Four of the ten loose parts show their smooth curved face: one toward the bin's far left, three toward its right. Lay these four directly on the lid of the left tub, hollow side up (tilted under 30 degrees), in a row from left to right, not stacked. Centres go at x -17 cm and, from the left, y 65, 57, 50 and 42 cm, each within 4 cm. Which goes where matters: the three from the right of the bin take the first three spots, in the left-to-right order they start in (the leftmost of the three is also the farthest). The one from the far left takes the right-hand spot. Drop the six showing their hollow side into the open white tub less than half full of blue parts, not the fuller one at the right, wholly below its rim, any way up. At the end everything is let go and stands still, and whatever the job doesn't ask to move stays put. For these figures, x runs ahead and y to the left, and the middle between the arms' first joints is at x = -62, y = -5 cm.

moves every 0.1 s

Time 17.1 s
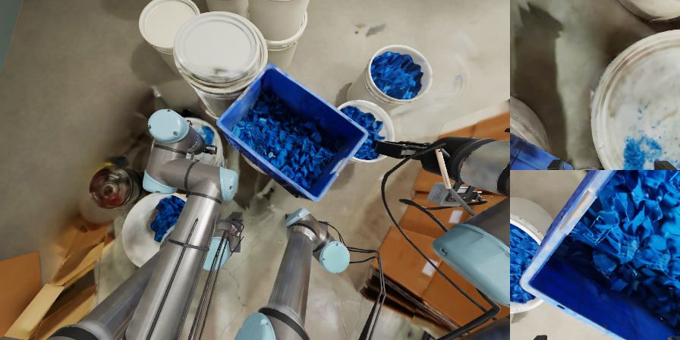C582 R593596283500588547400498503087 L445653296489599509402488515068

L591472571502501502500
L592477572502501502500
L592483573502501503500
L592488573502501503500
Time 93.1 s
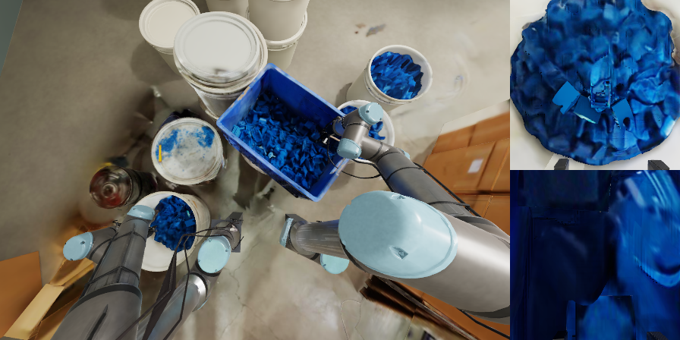C582 R588692324483598510449499414061 L359698205500600500415500553060

L499498502
L499499501
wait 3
R500501501
R500502501
R500503501
R500505501
R499506501
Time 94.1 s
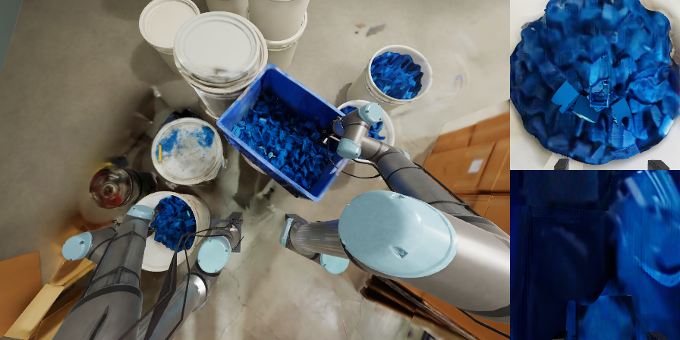C582 R588692324483598510449500414061 L359698205500600500415500553060

R499507501
R499507501
R499507501
R499507501
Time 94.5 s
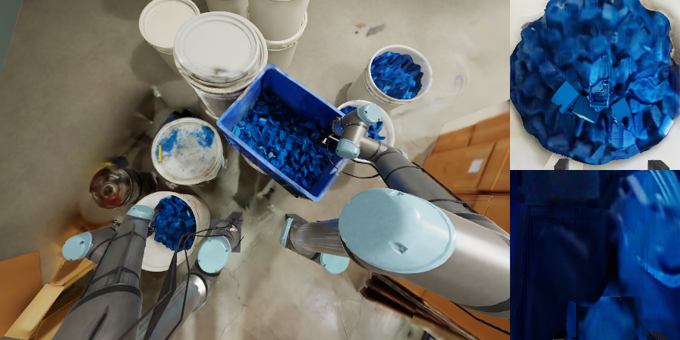C582 R587694324483598510449500414061 L359698205500600500415500553060

R499508501
R499508500
R499508500
R499506500
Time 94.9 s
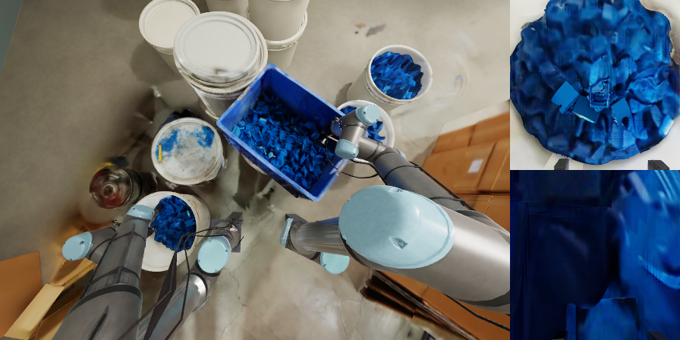C582 R587695324483598510449500414061 L359698205500600500415500553060

R499505500
R500503500
R500502500
hold
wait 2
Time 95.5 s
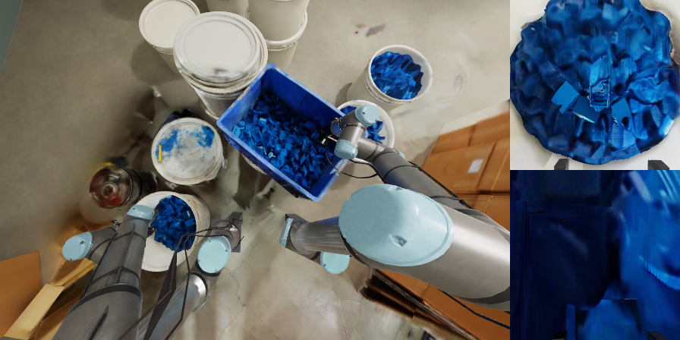C582 R587696324483598510449500414061 L359698205500600500415500553060

R500501500500499500472
R500500500500499500472
R500500500500499500472
hold
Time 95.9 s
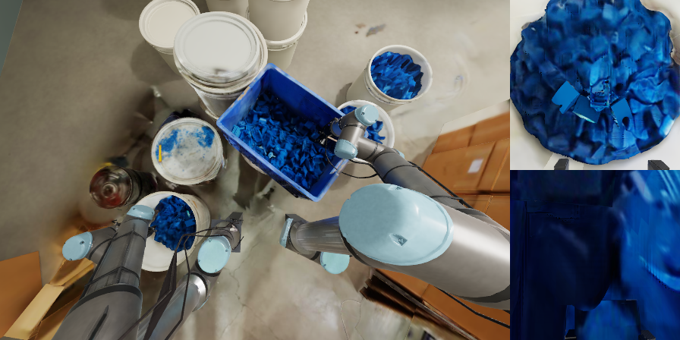C582 R587696324483598510449500414045 L359698205500600500415500553060

R500499500500500500487
R500499500500500500489
R500499500500500500489
R500499500500500500489
R501493499 L503494500501501499525
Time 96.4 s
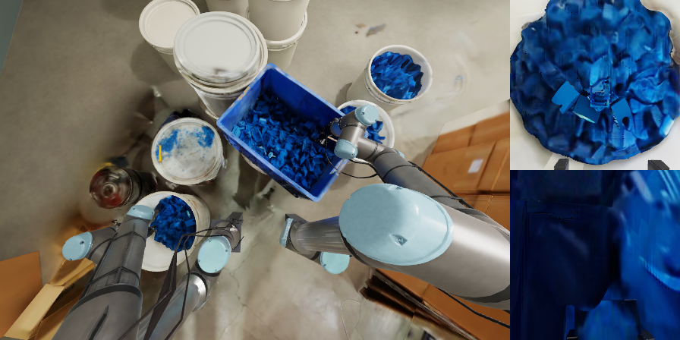C582 R587696324483598509450499414044 L359698205500600500415500553060

R502486499 L507488500501503497525
R504466498 L517472500503508491525
R507448498 L526457500504513486525
R510426496 L537438500506519480516
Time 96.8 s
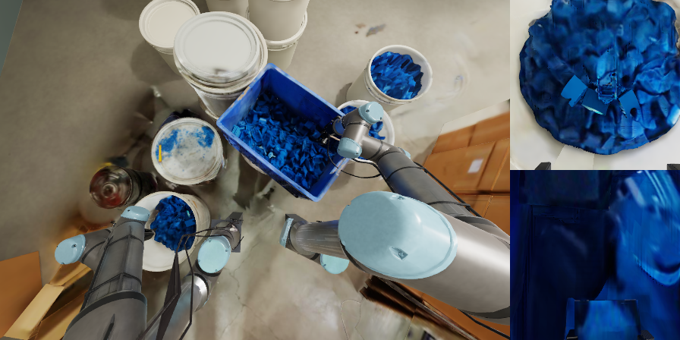C582 R588690324483598509450499414044 L363693205506600501418504557084

R511409494 L545424500508523476500
R505397492499503503490 L552414500509526473500
R498390490498506506490 L556408501510527471500
R479396488494512512490 L560408509510528470500
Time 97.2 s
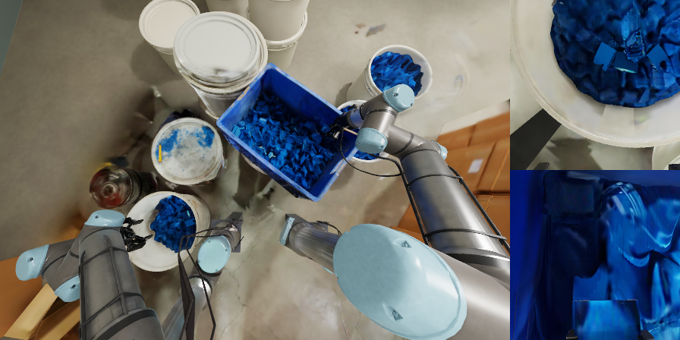C582 R589667322481598508448497414044 L375674205528596504434516573085

R462403486491517518490 L563409516510529470500
R444421484488523524490 L565415531510528470500
R431436484485526528490 L566421544509528471500
R422452484484529531490 L566432560509526473500
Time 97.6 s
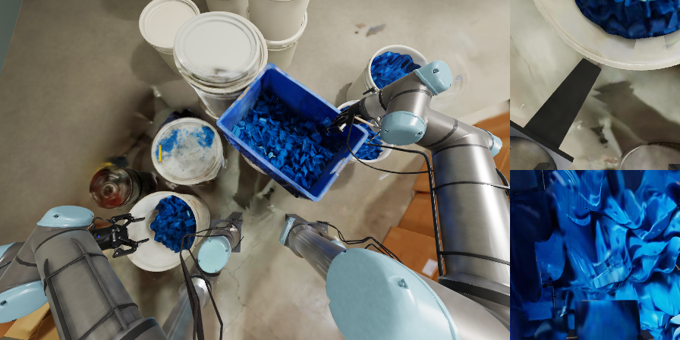C582 R578647319464593504437479425044 L390654212552585502458523588085

R416462485483530533490 L565442572508524475500
R413468486482531534490 L564453583507522477500
R412472486482531535490 L563461591507521478500
R411475486481531535490 L562467596506520479500
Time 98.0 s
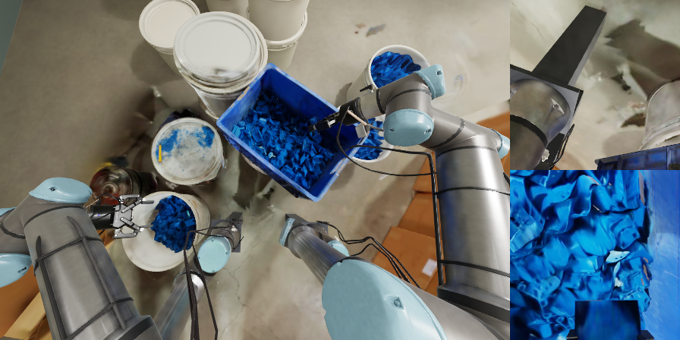C582 R557639315441581504430451448044 L405641231568573496481523595085

R411475486481531535490 L561470599506519480500
R412476486481531535490 L561472600506519480500
R412476487481531535490 L561472601506519480500
R412476487482531535490 L561473602506519480500
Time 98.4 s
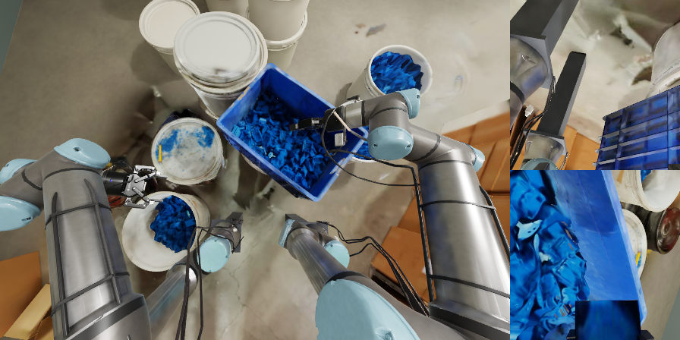C582 R536634312422561511438426475044 L419634254578561487500520598085

R413476487482531535490 L561473602506519480500
R419477487483528532490 L561474602506519480500
R425479487484526530490 L561474602506519481500
R441482488487520524490 L561474602506518481500
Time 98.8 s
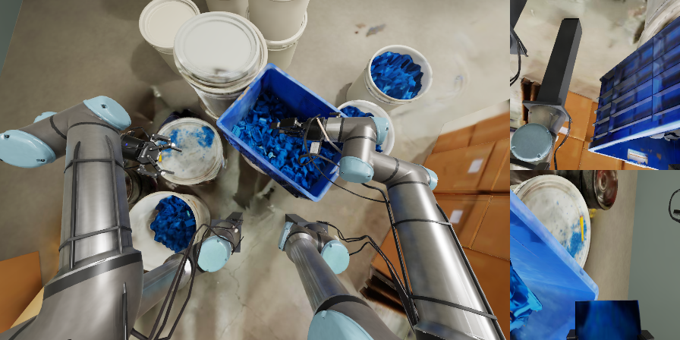C582 R516629310412542525457410500044 L434628279584549477519513597085

R454485489490515519490 L560474602505518481500
R470489491494509513490 L561475602505518481500
R482493493497505508490 L561475601505518480500
R490497496498503504490 L567477597506519480500
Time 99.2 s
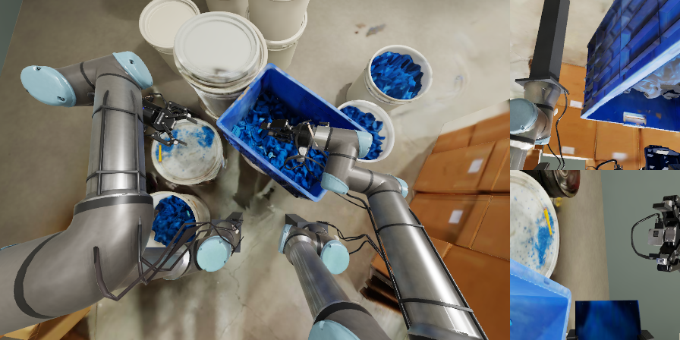C582 R508626308411532531469405510044 L448621303587536466535505594085

R495499498 L572479594506518480500
R497499499 L585487571505516483500
L596494550505514485500
L596504519503510490500
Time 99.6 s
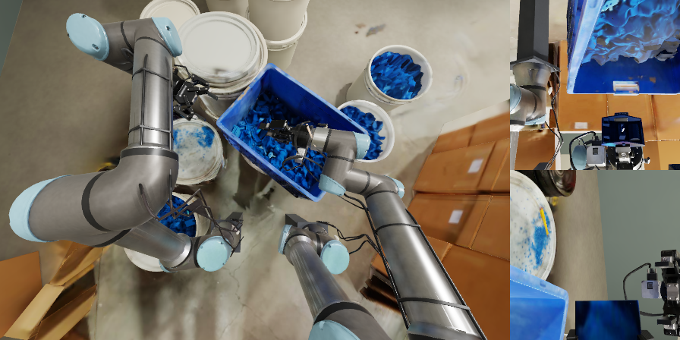C582 R507626307411532532470405511044 L467617322586525455547494588085

L593511494502507493500
L575512483501504496500
L558511479
L537508483
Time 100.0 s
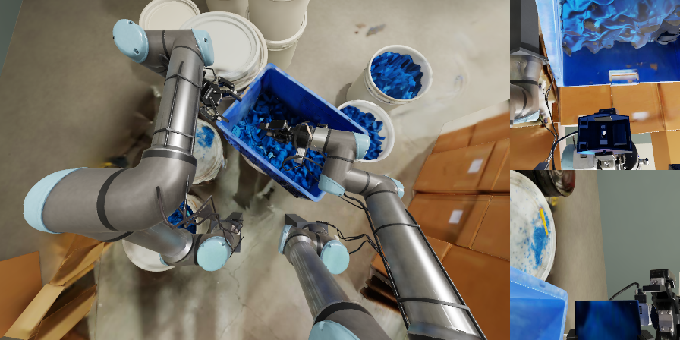C582 R506626307411532532470405511044 L486620320585522452551491586085

L522505489
L512503494
L506501497
L503501499
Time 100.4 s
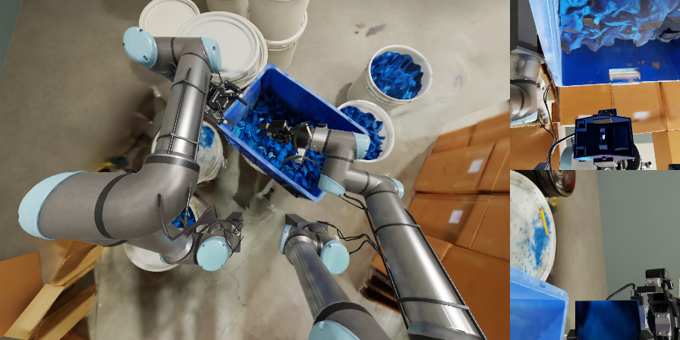C582 R506626307411532532470405511044 L490621317585522452551491585085

hold
hold
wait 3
L504502497500499501500
L509504494499498501500
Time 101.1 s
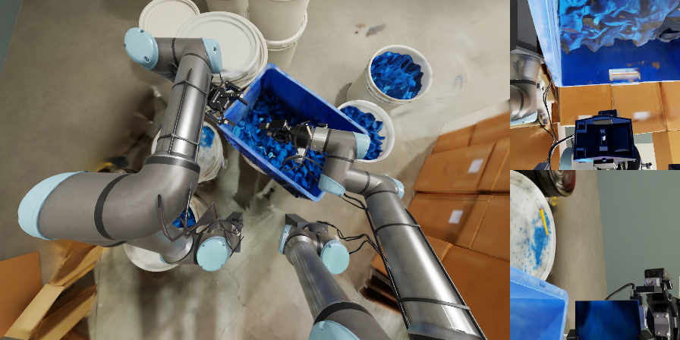C582 R507626307411532532470405511044 L490621317585522452551491586085

L519508488498497501500
L528511483497497501500
L535512479497497501500
L539513477497497501500
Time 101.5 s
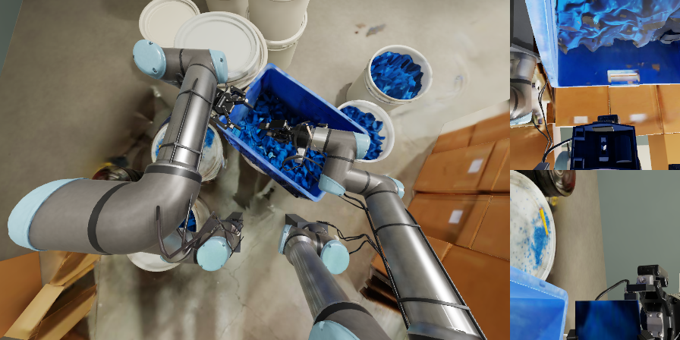C582 R507626307411532532470405511044 L496623314586522453549493587085

L541513476
L542512475
L538511478
L534509480
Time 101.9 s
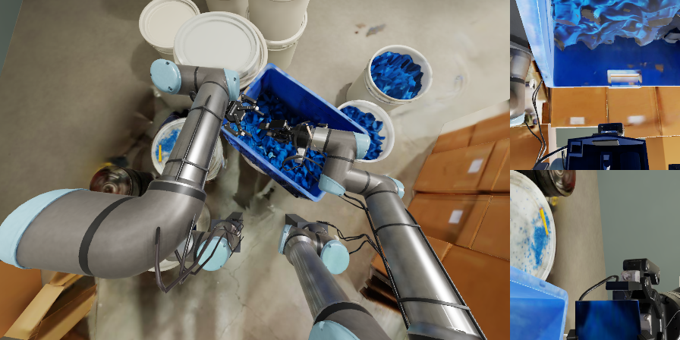C582 R507626307411532532470405511044 L506626308586522454548495588085

L524506486
L515504491
L508502495
L504501497
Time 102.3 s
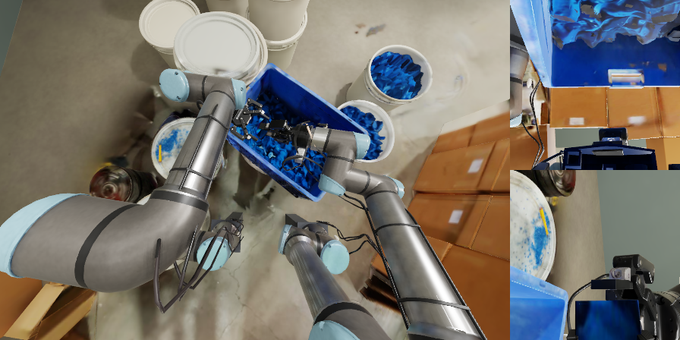C582 R507626307411532532470405511044 L510628306586521454548495588085

L502500498
hold
hold
L500500500500500500460
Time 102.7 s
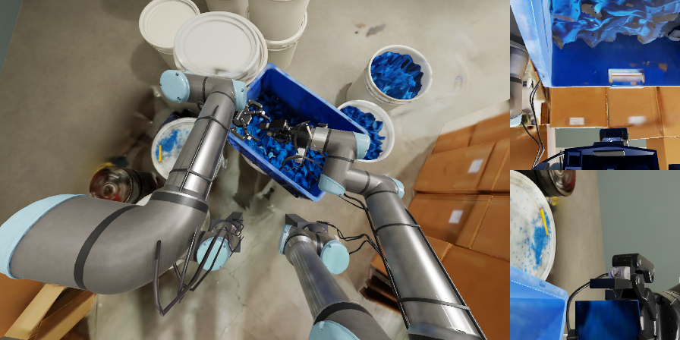C582 R507626307411532532470405511044 L511628305586521454548495588085

L500500500500500500460
L499500501500500500460
hold
L499500501500500500460
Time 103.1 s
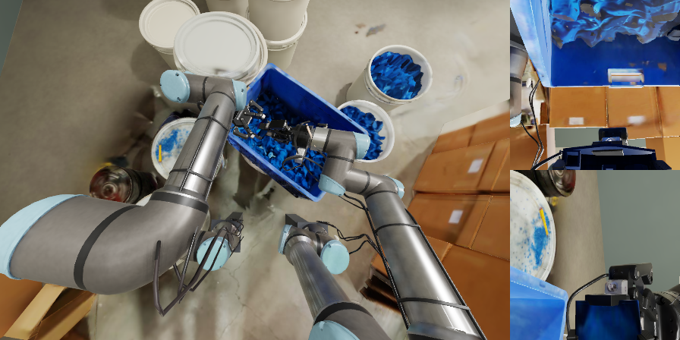C582 R507626307411532532470405511044 L511627306587521455547495588062

L499500500500501500460
L499501500500501500460
L499501500500501500460
L499501500500500500460
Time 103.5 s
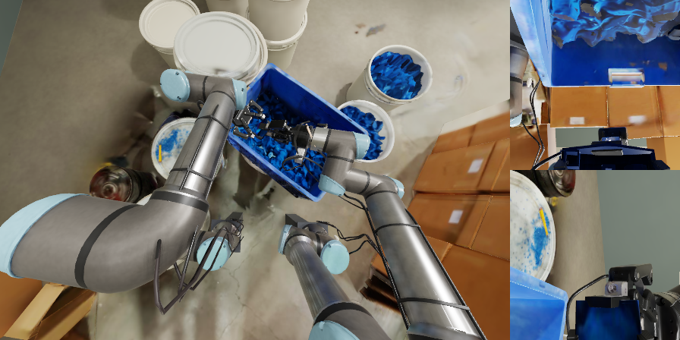C582 R506626307411532532470405511044 L511627306586521454548495588061

hold
hold
hold
R501500500500500500520
R501500500500500500520
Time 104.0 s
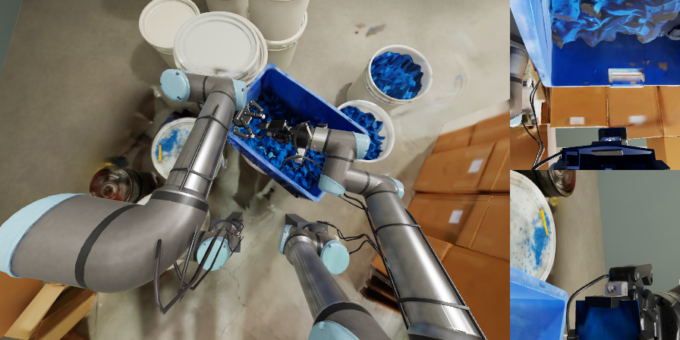C582 R506626307411532532470405511044 L511627306586521454548495588061

R501500500500500500520
R501499500500500500520
R507497498500500500510 L493499504
R513495496 L487497507
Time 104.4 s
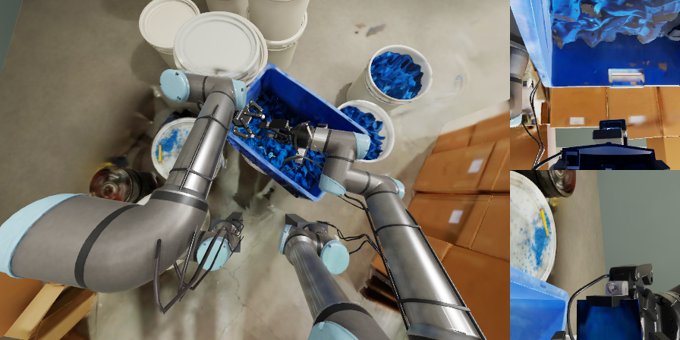C582 R507626307411532531470405511063 L510627306586521454548495588061

R530491493501498498500 L468492517
R530491493501498498500 L471493516
R544488489502496495500 L457489524
R552494496504489484500 L438491526501499504490
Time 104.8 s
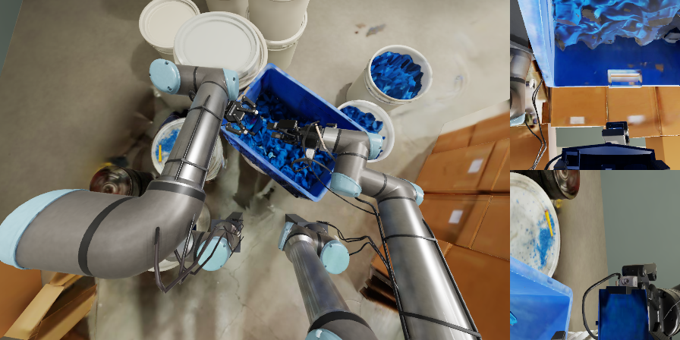C582 R514624306411534530468406510063 L503626310586521455548495588061

R559500504506481474500 L418491529502498509490
R558508513507474464500 L402499522503496517490
R556515521508469458500 L393507514505494524490
R552519527509466454500 L391516502506493532490
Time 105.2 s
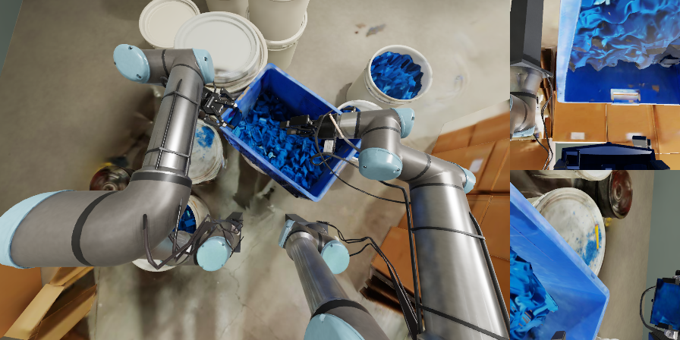C582 R526625308416551519447415499063 L485625315585530456546497589061

R549522531509465452500 L391523494508491537490
R548524534510465451500 L393527487509490540490
R547524536510465450500 L395531483509489542490
R547524538510465450500 L396532481509489543490
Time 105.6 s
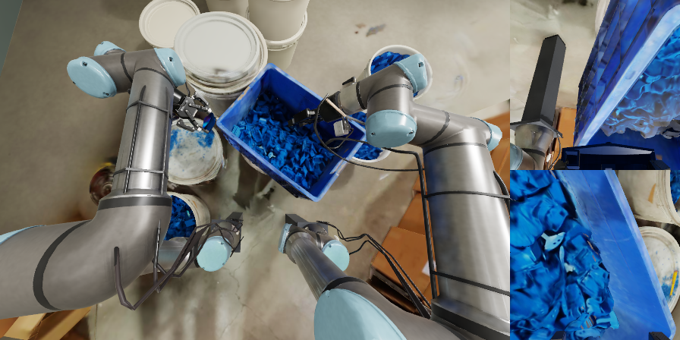C582 R539632315444583502421447470063 L456631312572560466539506592061

R547524539510465450500 L396532479509488543490
R547523540510465450500 L396532479509488544490
R546523541510465450500 L396531478509488544490
R547527542510465450500 L395531478509489544490
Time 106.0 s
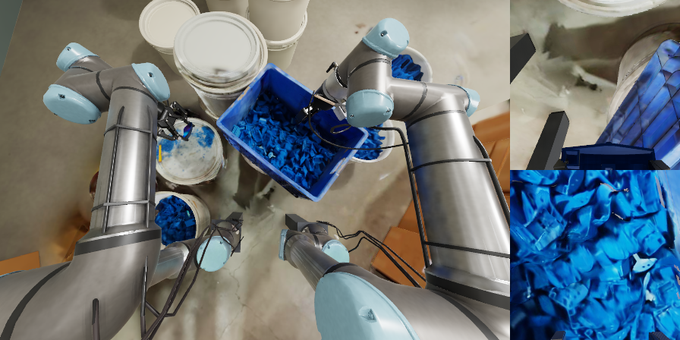C582 R551638324483598498419485443063 L431639307548585477527511596061

R547531542510465450500 L395531478509489544490
R547547540509469455500 L397536479509489543490
R546561537508472460500 L398540480509489543490
R540574529506480471500 L404552484509490541490
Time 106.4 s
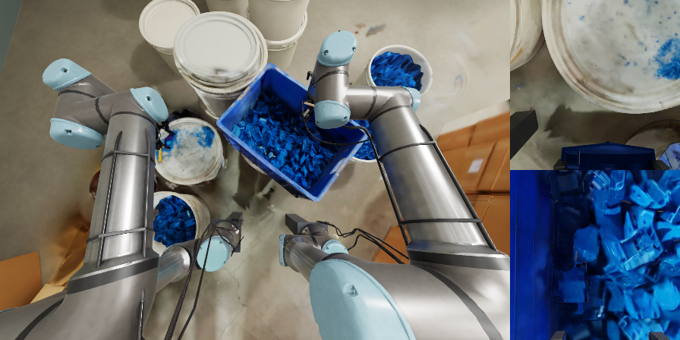C582 R562648334520598507438518424063 L406648302516598486515511598061

R533582521504487481500 L408561487509490539490
R524572513502493489500 L418576492508491536490
R517560508501496495500 L427586496507492532490
R511541504500498497500 L439598501506493528490
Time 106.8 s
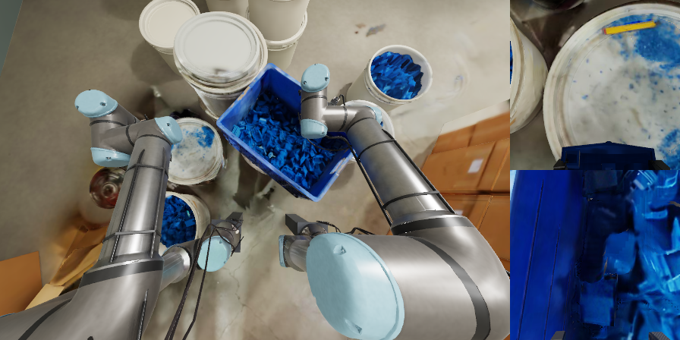C582 R568664338531594511447527419063 L388662300489599493505508600061

R507525502 L449606504505494524490
R504514501 L457611507504495521490
R502507501 L463615509504495519490
R501504501 L467617509503496517490
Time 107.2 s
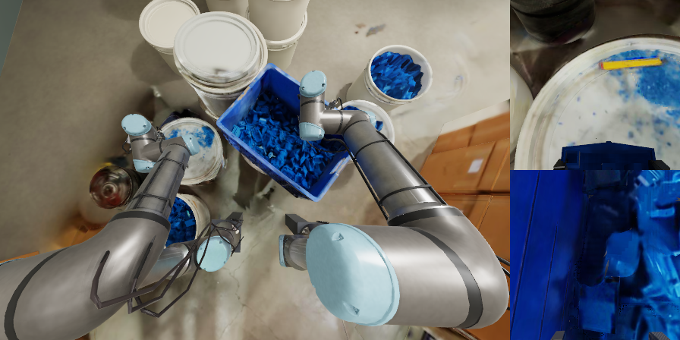C582 R570670338532594512448528419063 L374691302468595496498504600061

R500502500 L469618510503496516490
R500501500 L472619509503496515490
L475620508503497513490
L482614505502498510490
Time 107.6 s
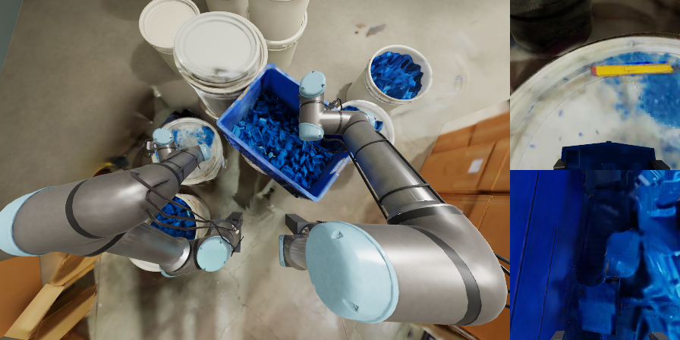C582 R570670338532594511448528419063 L367720305457590497495501600061

L488608503501498507490
L493587502501499504490
L497568500
L499544500
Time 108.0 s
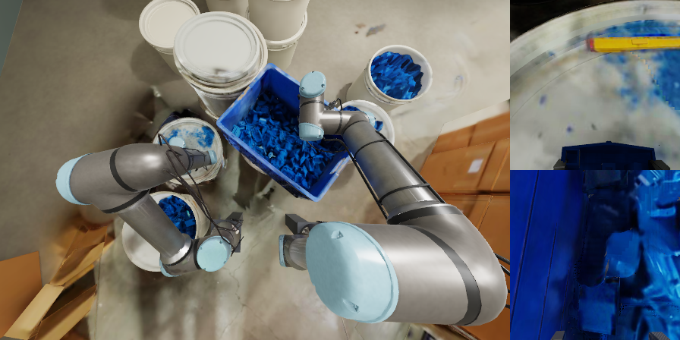C582 R570670338532594511448528419063 L365742305453588497494500600061

L500527500
L500514501
L500507501
L500504501
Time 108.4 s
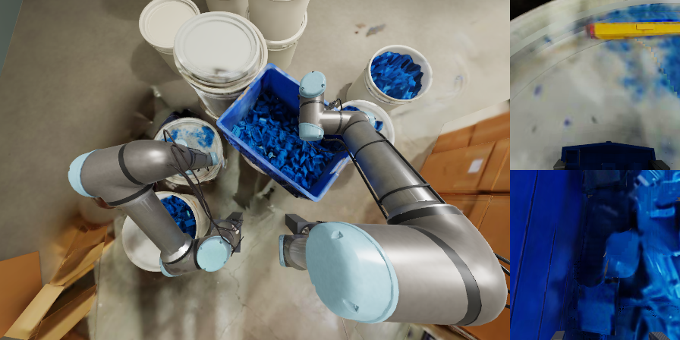C582 R570670338532594511448527419063 L365746305453588497494500600061

L500502501
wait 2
L501501500
L501502500
L500502500
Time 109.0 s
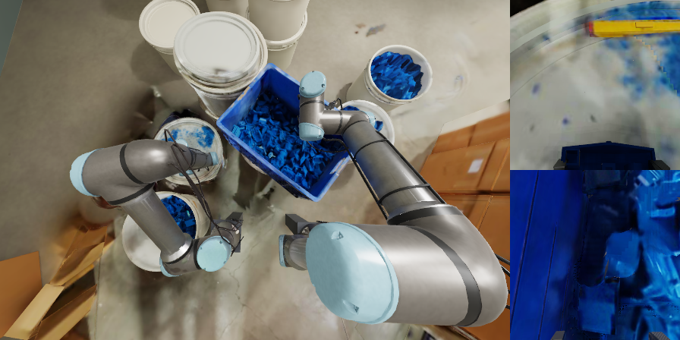C582 R570670338532594511448528419063 L365747305453588497494500600061

L500503500
L500503500
L500503500
L500504500
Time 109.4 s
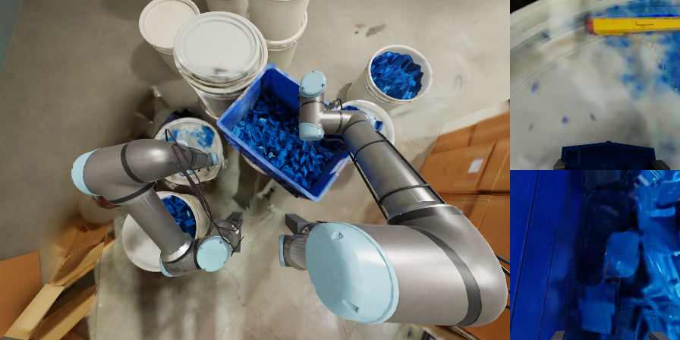C582 R570670338532594511448528419063 L365748305453588497494500600061

L500503500
L500504500
L500504500
L500504499
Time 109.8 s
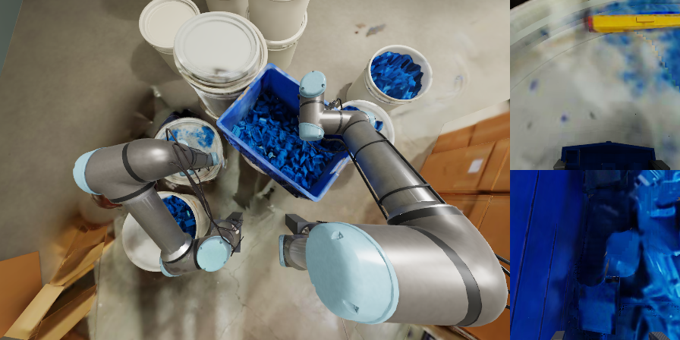C582 R570670338532594512448528419063 L365749305453588497494500600061

L500503499
L500503499
L500503500
L500504500
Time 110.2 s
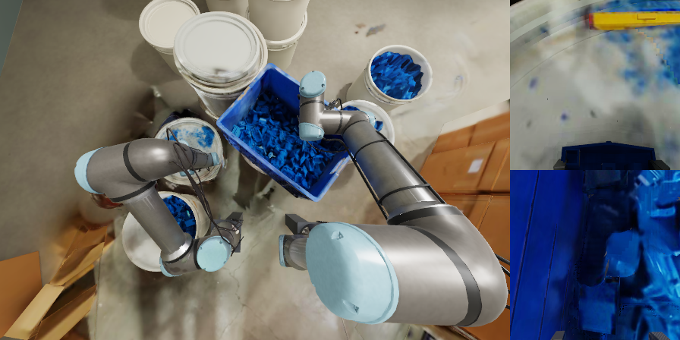C582 R570670338532594512448528419063 L365750305453588497494500600061

L500503500
L500504500
L500503500
L500504500
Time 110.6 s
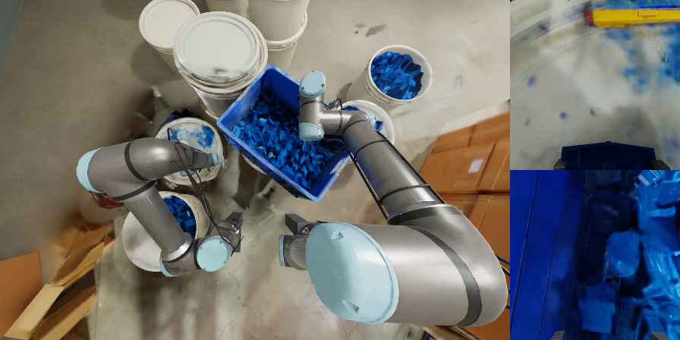C582 R570670338532594512448528419063 L365751305453588497494500600061

L500503500
L500500500
L500500500
L500499500
L500498499
L501497499
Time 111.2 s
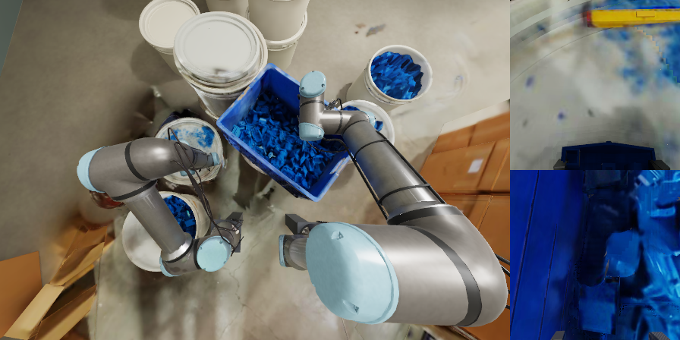C582 R570670338532594512448528419063 L365751306452588498494499600061

L501496498
L501496499
L501497499
L500498499
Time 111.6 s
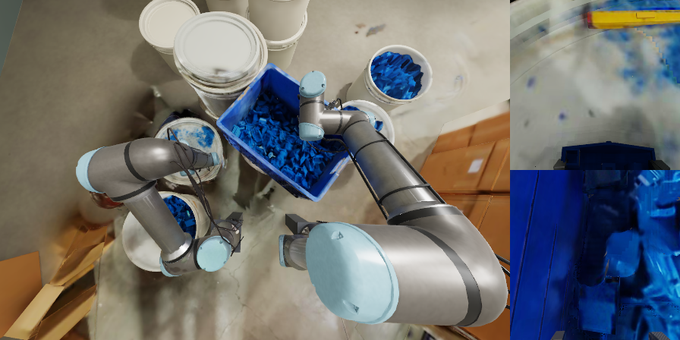C582 R570670338532594512448528419063 L365750305453588497494500600061

hold
hold
R503505500501501501500 L500499499500500500514
R506510500502501503500 L500499499500500500514
R513524500504503505500 L500499499500500500514
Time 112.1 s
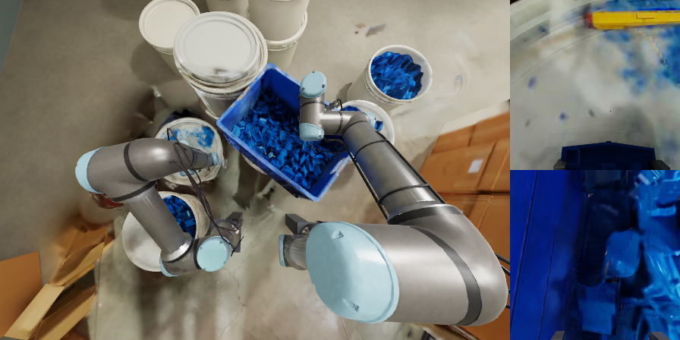C582 R571671338531594512448528419063 L365750305453588497494500600061

R520537500506504508500 L500499499500500500514
R523549502506504507500 L502495500500500500514
R524556504505503507500 L505491500
R520551505504502504500 L510478501
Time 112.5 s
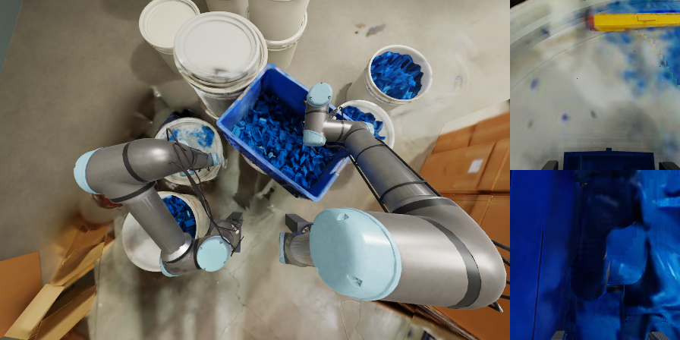C582 R575681339526595515444528422063 L365749305453588497494500600074

R515543505502501503500 L516465502
R510529503 L515451502
R506518502 L513440501
R503510501 L509435501
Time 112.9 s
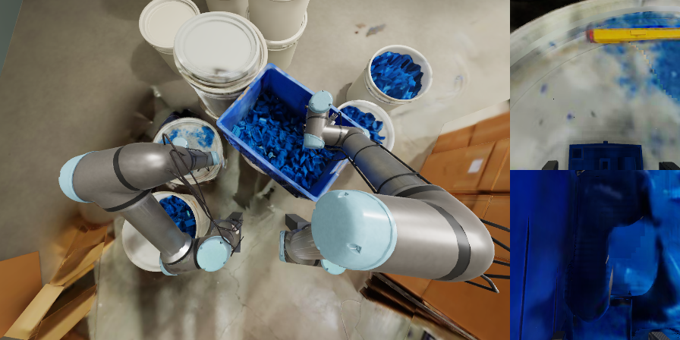C582 R578689340525595516443528423063 L368740305453588497494500600074

R501505500 L506434500
R501502500 L503444500
L502456500
L501471500
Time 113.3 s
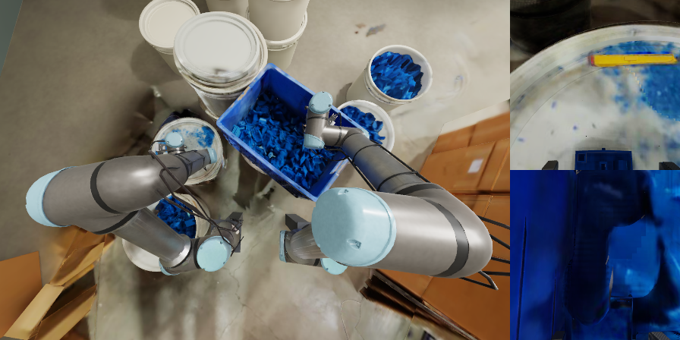C582 R579691340525596516443528423063 L370724305453588497494500600074

L501483500
L501491500
L500496501
L500498501
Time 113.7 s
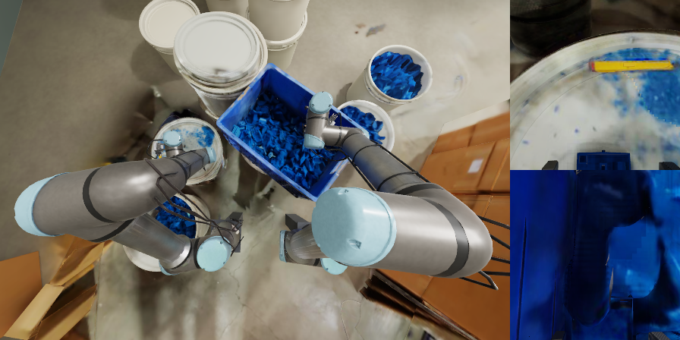C582 R579691340525596516443528423063 L370721305453588497494500600074

hold
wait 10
R500502500
R500503500
R501505501
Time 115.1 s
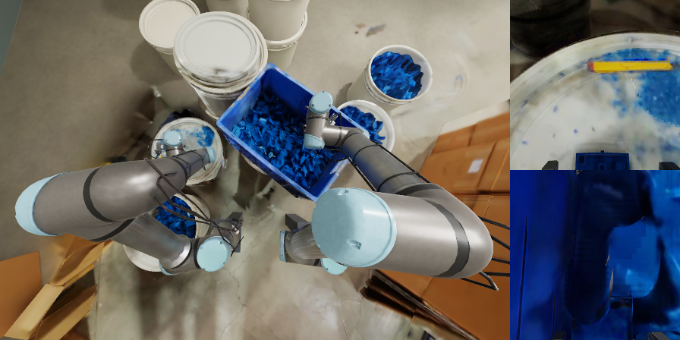C582 R579690340525596517443528423063 L370721306453588497494500600074

R501506501
R501508500
R502508500
R502509500
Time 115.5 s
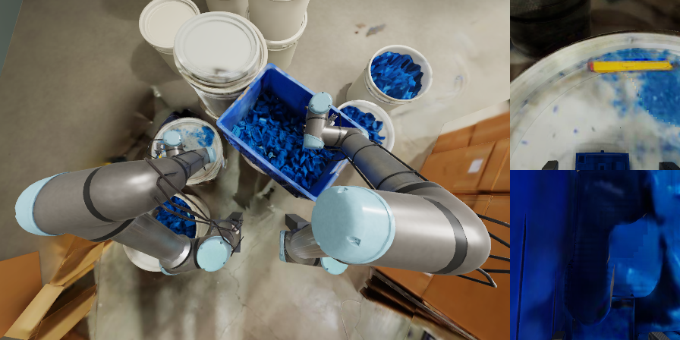C582 R579691340525595517443528423063 L370721306453588497494500600074

R502509499
R502509499
R502509499
R502509500
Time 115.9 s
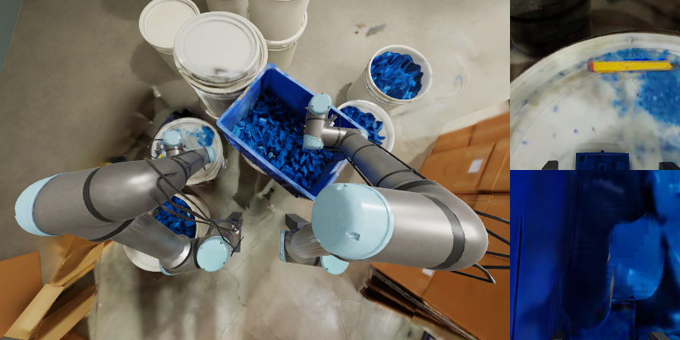C582 R579693340525595517443528423063 L370721306453588497494500600074

R502509500
R502509500
R502509500
R502509499
